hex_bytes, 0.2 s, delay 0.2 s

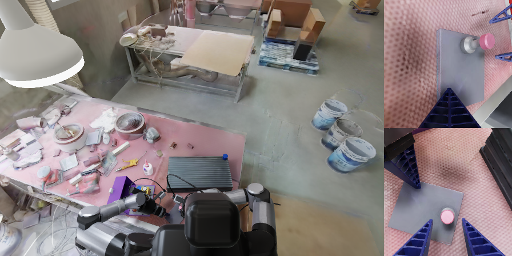R -43 1173 362, -50 85 19, 36 0 93, 43. L -124 1216 335, 66 76 1, 65 -56 -51, 0. Camera 1234, 1 75 66, 100 -2 0

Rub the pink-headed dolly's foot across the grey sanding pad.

7FE800828800800800927800800800800800800FFF
